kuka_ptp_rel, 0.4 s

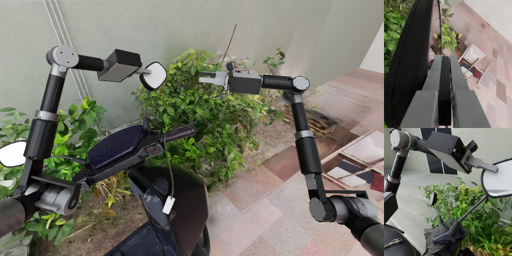R joints 157 -91 -88 -57 84 82 -49, 718 -42 1308, 16 99 3, 98 -15 -14, 81. L joints -146 -93 103 -86 -37 74 -20, 851 173 1279, 67 -66 -35, -44 -73 53, 0. Torso joints 553. Base. Camera 140 1 1518, 81 0 -58, 0 -100 0

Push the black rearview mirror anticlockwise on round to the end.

R: PTP_REL {A1 -0.23, A2 0.36, A3 0.17, A4 -0.45, A5 0.19, A6 0.35, A7 0.09}
R: GRIP(82.0)
L: PTP_REL {A1 -1.67, A2 0.87, A3 0.04, A4 3.66, A5 0.13, A6 0.88, A7 -0.28}
